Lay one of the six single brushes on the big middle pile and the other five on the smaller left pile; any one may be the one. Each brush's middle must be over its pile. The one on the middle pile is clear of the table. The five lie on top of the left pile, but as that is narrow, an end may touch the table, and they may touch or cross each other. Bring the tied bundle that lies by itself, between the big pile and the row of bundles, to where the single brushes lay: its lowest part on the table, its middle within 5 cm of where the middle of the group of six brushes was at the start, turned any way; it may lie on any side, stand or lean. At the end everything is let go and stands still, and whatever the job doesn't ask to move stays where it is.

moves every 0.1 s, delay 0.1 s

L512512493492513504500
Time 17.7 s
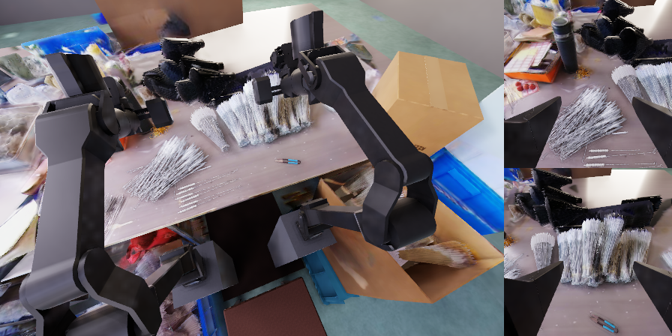C558 R519582373477561576595498531087 L424584341473563573593499536086

L524526485483525507500
L532533480478533510500
L533535479477535510500
L533535479477535510500
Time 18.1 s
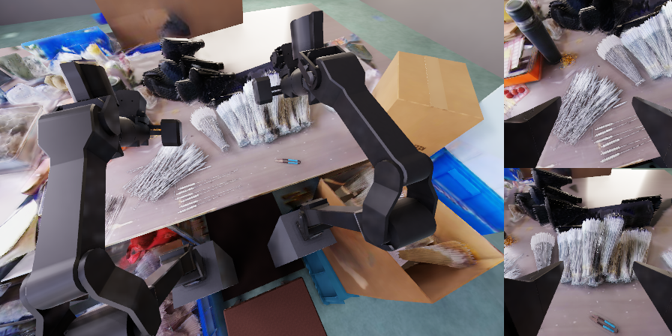C558 R519582373477561576595498531086 L434593335490577563599513501086

L533534478477536510500
L533534478477535510500
L532533478477535511500
L531534478477535511500
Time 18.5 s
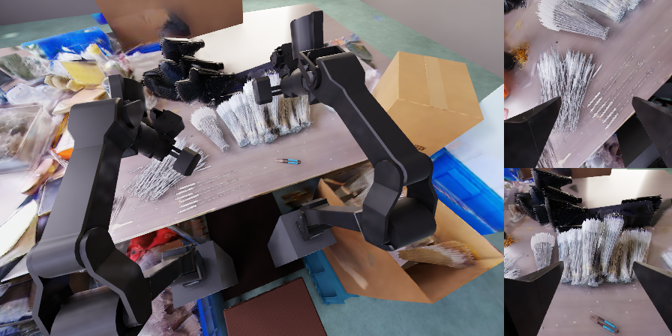C558 R519582373477561576595498531086 L447606327505593536584516448086

L531534478476536510500
L528531480478532509500
L526528482481529509500
L514516490490516505500
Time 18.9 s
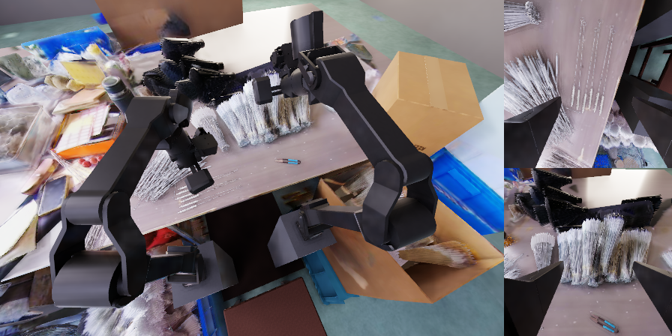C558 R519582373477561576595498531086 L460619319502600504549502413086

L504506496496506502500
hold
hold
hold
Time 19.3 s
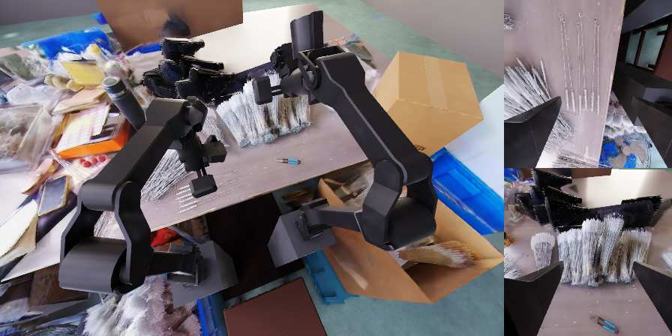C558 R519582373477561576595498531086 L462622317499600497540498408086

hold
L495515496501499500467
L491531491500499500467
L487548486500499500460
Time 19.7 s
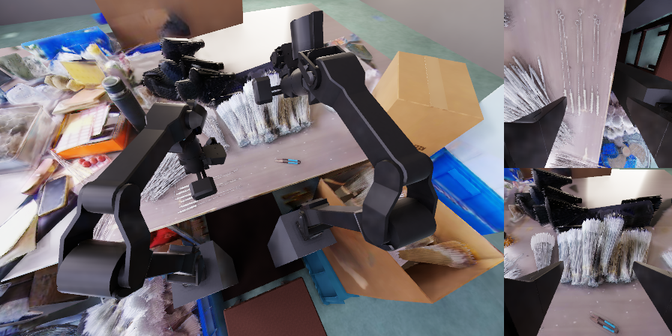C558 R519582373477561576595498531086 L461625315499600497541498409061

L485555484500498500460
L486548485500498500477
L490536489500499500494
L495518495501500500507
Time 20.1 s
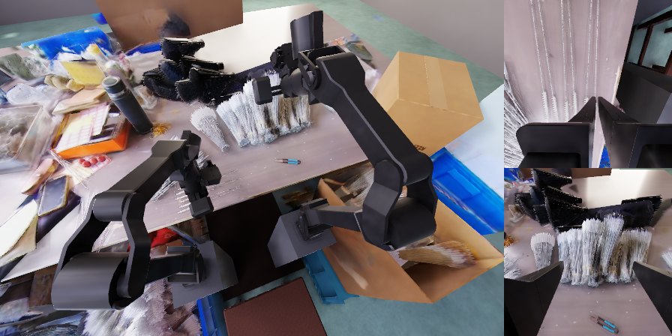C558 R519582373477561576595498531086 L455644309499600497543498410008

L498506499
hold
hold
hold
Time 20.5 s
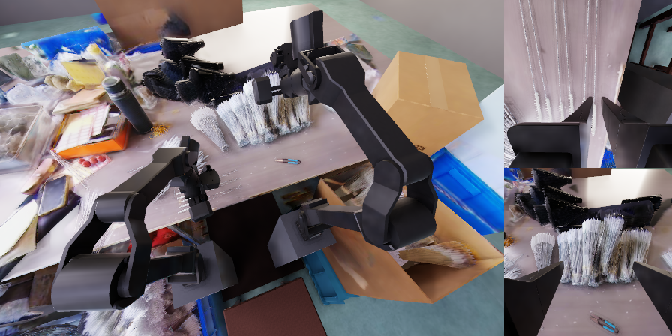C558 R519582373477561576595498531086 L455647309499600498543499410010

hold
L500507500
L499514499
L499516499
L500513500
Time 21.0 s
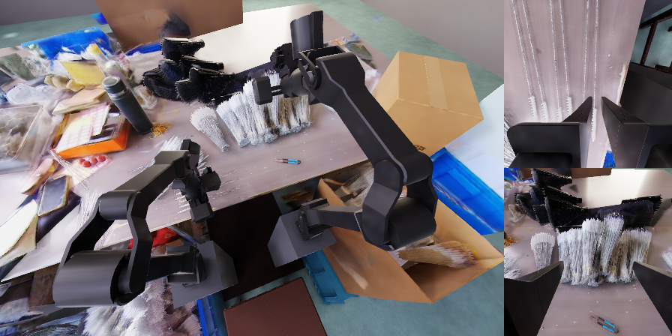C558 R519582373477561576595498531086 L454651308499600498543499410010

L500508500
L500506499
L500503499499501500489
L500502499499501500489
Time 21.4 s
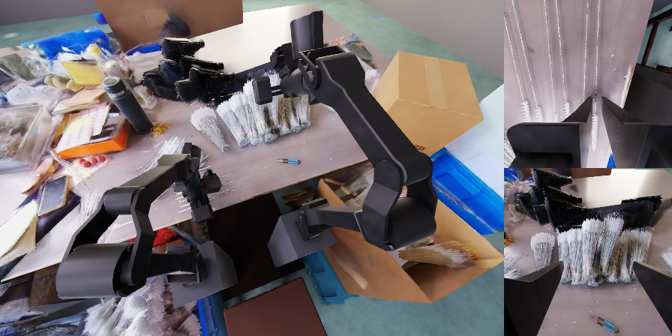C558 R519582373477561576595498531086 L454654308499600498543499410005

hold
hold
hold
L500494499
